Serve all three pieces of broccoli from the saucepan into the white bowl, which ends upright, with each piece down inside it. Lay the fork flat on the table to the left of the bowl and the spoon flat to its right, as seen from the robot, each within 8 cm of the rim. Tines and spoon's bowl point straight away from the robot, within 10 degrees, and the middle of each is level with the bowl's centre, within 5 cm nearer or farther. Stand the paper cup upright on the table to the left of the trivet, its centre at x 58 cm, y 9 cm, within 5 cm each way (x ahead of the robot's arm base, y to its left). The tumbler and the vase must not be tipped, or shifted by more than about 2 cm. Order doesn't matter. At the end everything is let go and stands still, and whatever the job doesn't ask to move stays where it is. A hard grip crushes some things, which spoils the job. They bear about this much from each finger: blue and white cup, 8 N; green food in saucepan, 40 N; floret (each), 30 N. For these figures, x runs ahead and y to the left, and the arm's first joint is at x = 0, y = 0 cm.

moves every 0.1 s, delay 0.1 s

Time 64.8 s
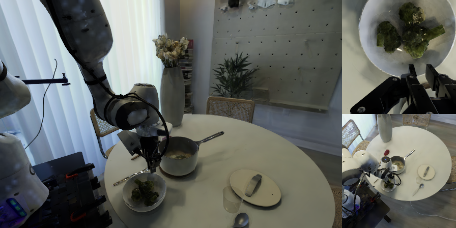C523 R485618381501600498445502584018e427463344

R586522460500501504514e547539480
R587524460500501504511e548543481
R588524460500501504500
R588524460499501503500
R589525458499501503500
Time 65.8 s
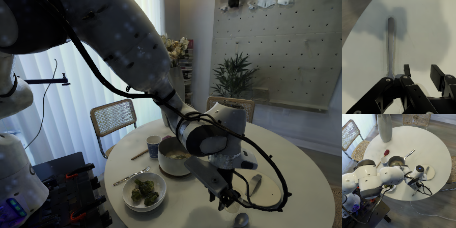C523 R542624346498600497447502585032e449488330

R535540488
R520536495
R512530498
R508521499498500502500
R507515499498500502500
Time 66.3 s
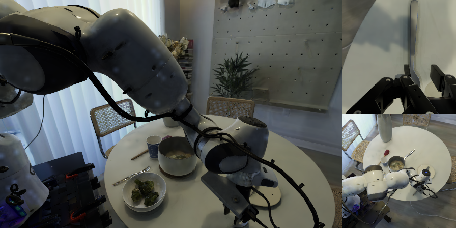C523 R549633343498600499447500585032e455499328

R506511499497500502500
R505510499497501502500e507512510
R504511499497501502500
R503511499497501502500
R503510500
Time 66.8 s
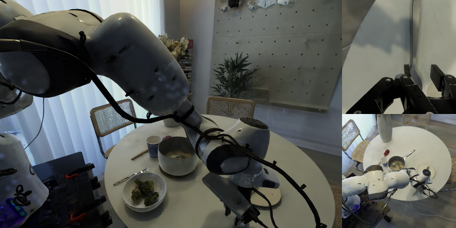C523 R550634343497600497447501585032e456501329

R503507500
R502504499
R501501498
hold
R499498499
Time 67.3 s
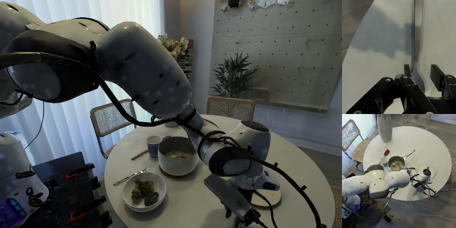C523 R551636343496600496447501585032e457503331

R499498501
R498499501
R498499501
R498499501
R498499501
R498499501
R498499501
R497504500
R497509499
R496517499501500500500
R496525498
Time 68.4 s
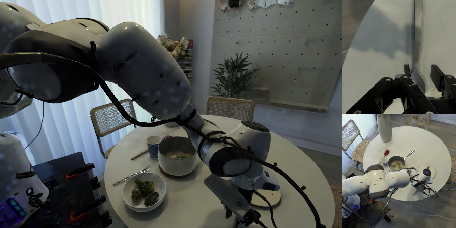C523 R550638343495600496448501585032e457504330

R498527498
R501526498
R506520498
R509514498500500497500
R511509498500500497500
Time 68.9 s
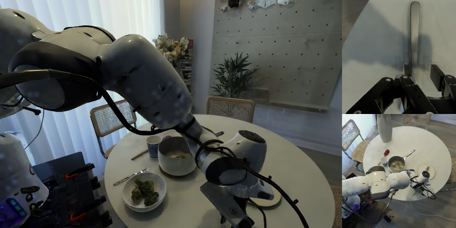C523 R547644343493600497448499586032e458507330

R512507498500500496500
R511506498500500496500
R510505499500500497500
R510506499500500497500
R510506499500500497500
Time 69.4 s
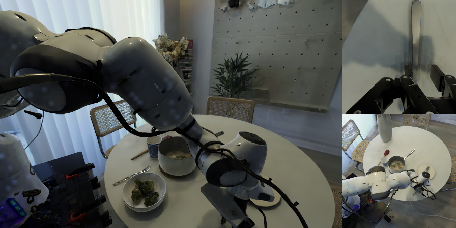C523 R548644342493600497449499586032e459508330

R508506499500500497468
R505504499500499498468
R503502499500499499471
R501500499499499499480
R501499499499499500489
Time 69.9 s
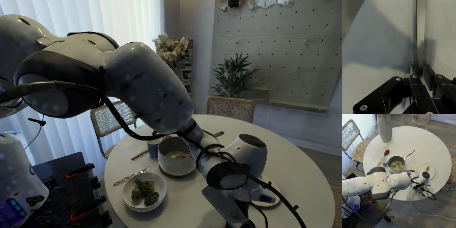C523 R550646342496600497449500586007e459509330

R499499499499499500493
R499499499500500500493
R499499499500500500493
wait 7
R500493498
R500487497
R501475495
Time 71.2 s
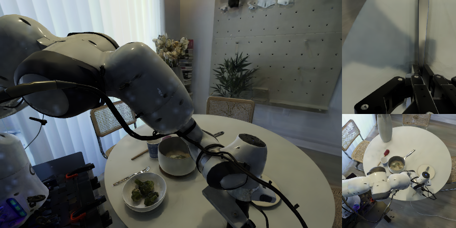C523 R550645342496600497449501586007e459508330

R502464494
R500454494
R495449496
R488438500501499504493
R484430503501498504493
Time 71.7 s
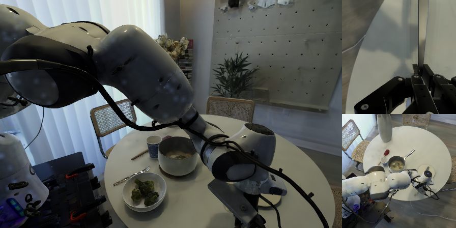C523 R555632338499600496450504586007e456501329

R461438511502497505493
R439450517503496505493
R415477523504495506493
R400497525504494506493
R395510526505494505493e463449507
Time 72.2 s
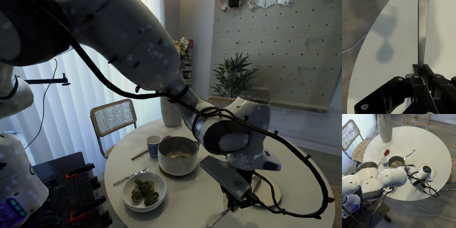C523 R538620344496600497446500584007e447485329

R394515526505495504493e465455509
R399515524504495503493
R406514521503495502493
R424519515502496501493
R441524510
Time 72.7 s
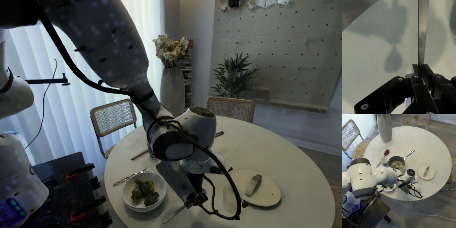C523 R508629353492600502441493581007e442477330

R463531505
R478536503
R490534504
R497531504
R501523503
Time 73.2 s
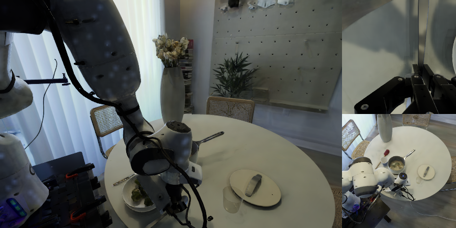C523 R497641354492600502440493580007e444479332

R505515502
R507509502
R506505502
R506503502
R505502502
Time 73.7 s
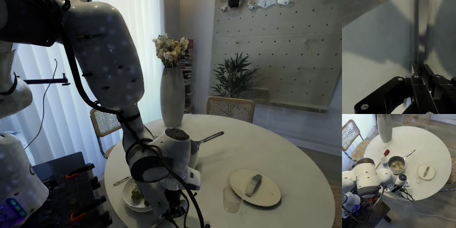C523 R497644354492600502440493580007e447482332

R505502502
R504502502
R503502502
R502502502
R501501501
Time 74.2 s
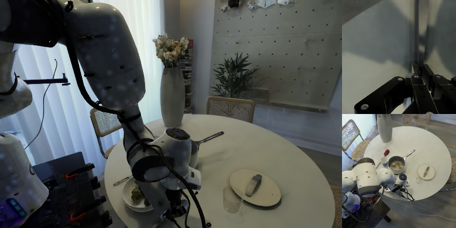C523 R498644354492600502440494580007e447483333

hold
hold
hold
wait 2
R500500500500500500514
R500500500501500500510
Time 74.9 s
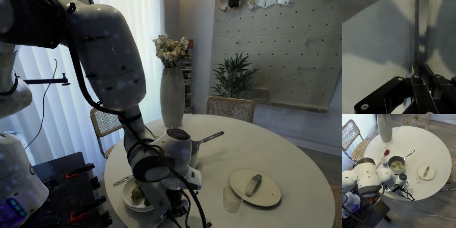C523 R498645354492600502440494580008e447483333

R500500500501500500509
hold
R500492500
R500485500
R501469500
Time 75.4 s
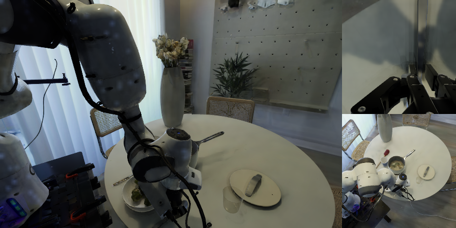C523 R499644354492600502441494580017e446482332

R500455499
R496442498
R490435496499499503500
R486441496498498503500
R483449496498498503500
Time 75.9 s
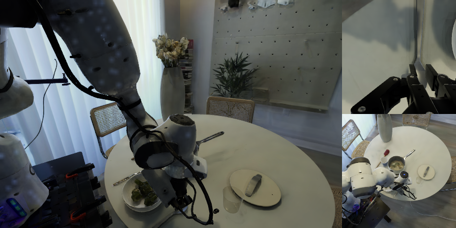C523 R504629355495600503441494581017e440475331

R481464497499498503500
R481475497500499504500
R482485497500499504500
R484490497500499504500
R485492498500499503500
